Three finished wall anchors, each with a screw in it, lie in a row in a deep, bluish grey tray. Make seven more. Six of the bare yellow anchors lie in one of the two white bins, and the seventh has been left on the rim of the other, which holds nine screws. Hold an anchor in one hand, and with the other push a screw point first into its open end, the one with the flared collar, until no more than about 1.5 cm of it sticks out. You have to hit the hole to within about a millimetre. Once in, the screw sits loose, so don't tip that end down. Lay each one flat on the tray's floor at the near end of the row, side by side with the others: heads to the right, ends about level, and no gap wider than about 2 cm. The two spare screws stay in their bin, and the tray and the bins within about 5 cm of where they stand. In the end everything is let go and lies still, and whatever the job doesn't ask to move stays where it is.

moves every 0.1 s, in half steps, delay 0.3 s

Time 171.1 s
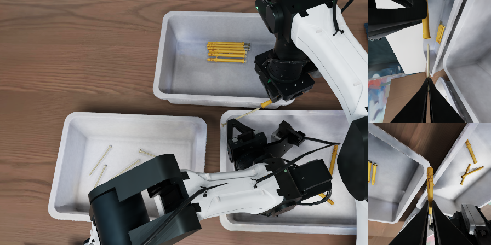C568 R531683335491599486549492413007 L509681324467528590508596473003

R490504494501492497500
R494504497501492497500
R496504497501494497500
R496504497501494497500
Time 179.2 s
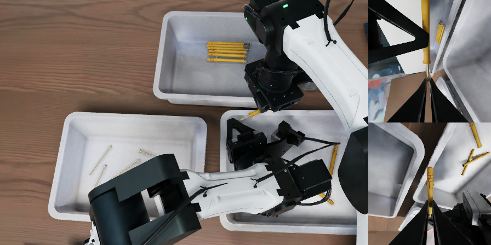C568 R525682329486598484543492410007 L509681324467528590508596473007

R457500480
R467500484
R473498487
R475498486
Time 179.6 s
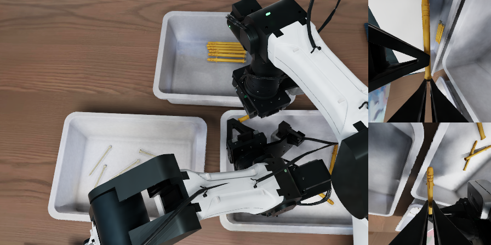C568 R519682326488598485544491411007 L509681323466529590508596472007

R475498486
R475498486498502505500
R481498490498502505500
R487498493498502505500
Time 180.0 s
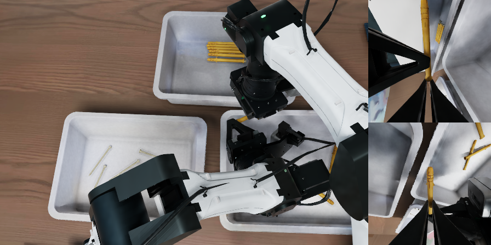C568 R519682326490598485543491410007 L509681323466529590508596472007

R493498495497500506500
R496498497497500506500
R501500502499500507500
R505500504499500507500
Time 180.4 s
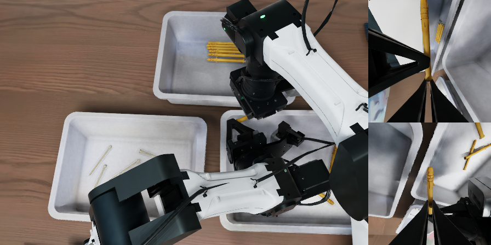C568 R519682326490598485543491410007 L509681323466529590508596472007

R502500499497498506500 L501498502502500499520
R502500499498498505500 L500500500502500499520
L500500500500500500514
hold
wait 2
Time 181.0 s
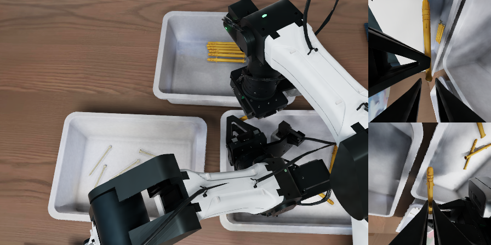C568 R518682326488598485543491410007 L509681324466528590508596473025

hold
hold
hold
hold
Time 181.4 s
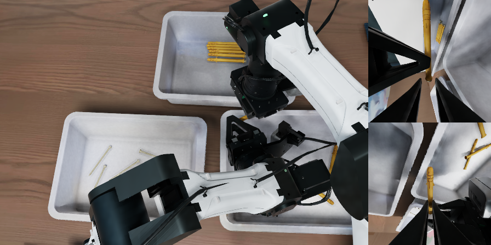C568 R519682327488598485544491410007 L509681324466528590508596473025

hold
hold
R506500503 L482500491
R514500506 L464500483
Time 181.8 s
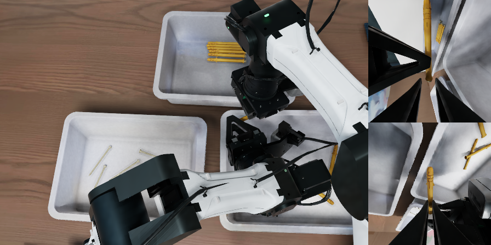C568 R519682326487598484544491411007 L509681324466528590508596473025

R518500509503500496500 L437502470
R521500509506500494500 L421502463496500497500
R515500508507498492500 L427504464495502496500
R514500506514498484500 L438506472486502487500
R512502505523498474500 L443512478473502483500
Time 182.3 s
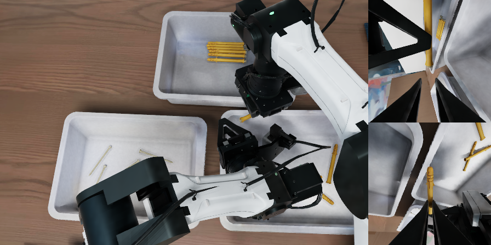C568 R521682327487598485543492410007 L501680321466528590507596472025

R511502503520500474500 L445516482462502479500
R507500501516502475500 L442522485455502479500
R506502503512468485500 L446530483450504479500
R508504502508434489500 L449534482448504478500
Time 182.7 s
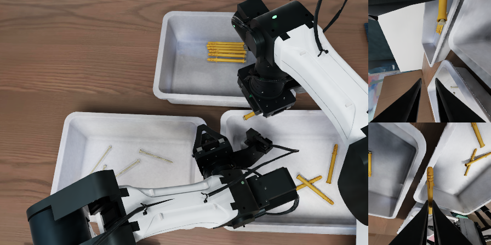C568 R522682328493600493544497410007 L493678318470538587520592467025

R505502502505392493500 L455538479448504478500
R503502501506366494500 L455540474448502478500
R500500500504348495500 L455540472447500476500
R500500500504340495500 L457540471448500475500
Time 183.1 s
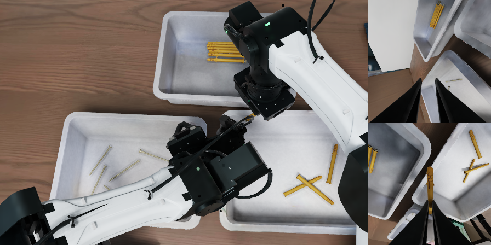C568 R523682329498600496563499423007 L484677319475559577537579452025

R500500500504336495500 L463536472449498473500
R500500500504334495500 L467530472451498472500
R500500500504344495500 L471524475453496471500
R497500499504356495500 L478514480456494469500
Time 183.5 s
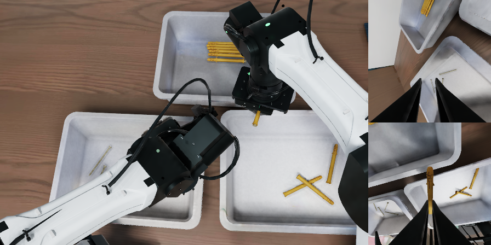C568 R523682328499600497599501485007 L474679318479577561550562439025

R495500507503394494500 L482508483460492467500
R493500517502428492500 L482506483461490469500
R486500541505446484500 L482506483462488470500
R479502568507450478500 L483508484462486470500
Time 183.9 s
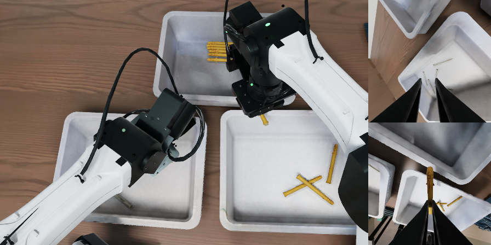C568 R523682328500600497586502551007 L465682316483590540563541434025

R475518581507450471500 L483512484461484473500
R477524585508450468500 L481510485464484474500
R479520588511450469500 L483516489465482478500
R479518588514450470500 L481520490466482479500
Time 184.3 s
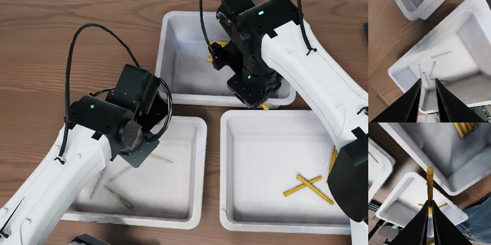C568 R521680337505600503570494571007 L457681314489597521576522439025

R481522585520452469500 L490534490472486481500
R482528577525454466500 L494542489478490484500
R483546570522458468500 L505532488485474485500
R483562570516460471500 L509524486489454488500
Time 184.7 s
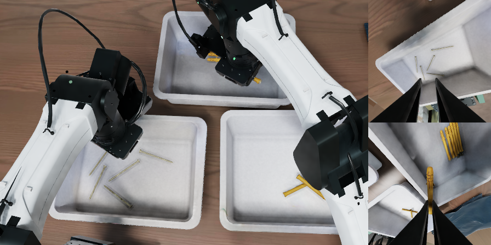C568 R518680351515598513551481584007 L451684314494600505585508449025

R490570558508466473500 L513520486492444489500
R490584550502470474500 L513518486493430490500
R490590549502472478500 L511518487493420490500
R488596549501472481500 L511518487493412490500
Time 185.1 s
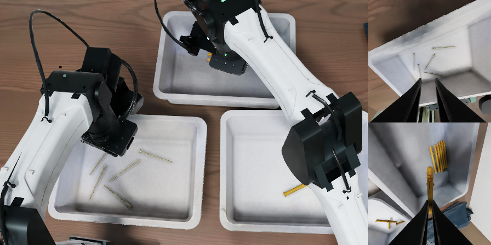C568 R515685362520593529531466589007 L450685314496600502593504463025

R494580531496478484500 L511518487493432490500
R499588514492484481500 L511518487494428492500
R498592513494488485500 L511518487492426493500
R499592512495490487500 L510518485492424493500
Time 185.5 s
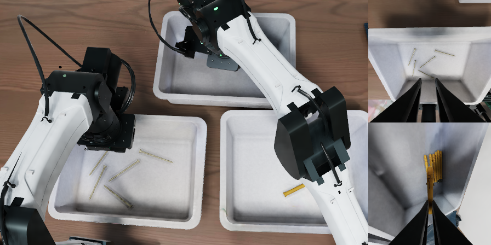C568 R513694370521591536517460590007 L450685313497600502600503500025

R503592501493492486500 L509518486492434493500
R505586497492494489500 L509518486494432492500
R506578494492496489500 L510518485492432493500
R508570494493498490500 L510518485492436493500
